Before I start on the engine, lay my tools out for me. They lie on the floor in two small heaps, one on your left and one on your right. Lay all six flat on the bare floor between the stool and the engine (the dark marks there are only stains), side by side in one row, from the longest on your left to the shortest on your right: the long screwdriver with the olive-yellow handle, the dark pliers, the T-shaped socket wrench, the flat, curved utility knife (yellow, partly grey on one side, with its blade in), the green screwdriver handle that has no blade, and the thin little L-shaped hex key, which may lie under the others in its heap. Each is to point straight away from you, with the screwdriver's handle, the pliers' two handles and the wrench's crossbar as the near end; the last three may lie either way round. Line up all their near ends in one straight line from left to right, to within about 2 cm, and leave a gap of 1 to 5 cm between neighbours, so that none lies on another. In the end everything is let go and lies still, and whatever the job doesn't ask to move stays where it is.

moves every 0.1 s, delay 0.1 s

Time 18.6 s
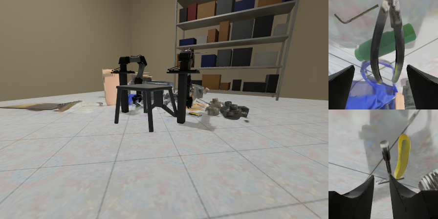C514 R559575564506599514572486568024 L417581647500600504440503420082

R516503486499487501500 L496505492
R506499495500490502500 L498502497
R501496502501493503500
R497497503501495503500
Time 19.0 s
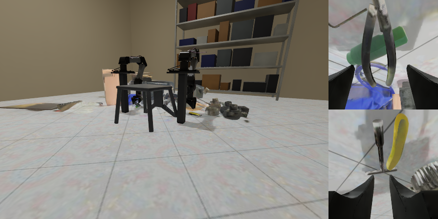C514 R567575561507599513565485575024 L416582645498600503439501421082

R496497503502497503500
R496497504502497503500
R496497504502498504500
R496497504502498504500
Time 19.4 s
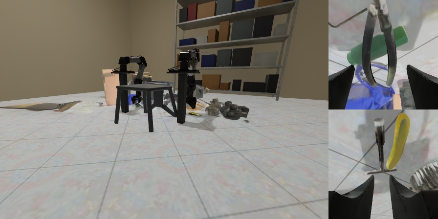C514 R567575560507599513564485576024 L416582645498600503439501421082

R496497504502498503500
R497496504502498503500
R499496504
R501497505
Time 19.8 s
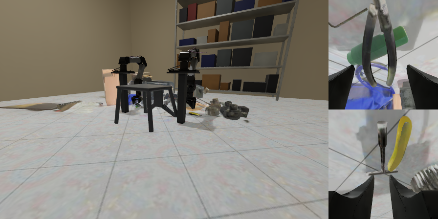C514 R566575560505599514563486577024 L416582645498600503439501421082

R501498503
hold
hold
hold
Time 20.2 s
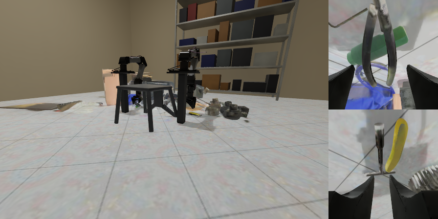C514 R566575562504599515562486577024 L416582645498600503439501421082

L500501499500500500460
L500501499500500500460
L500500500500500500468
L500500499500500500482
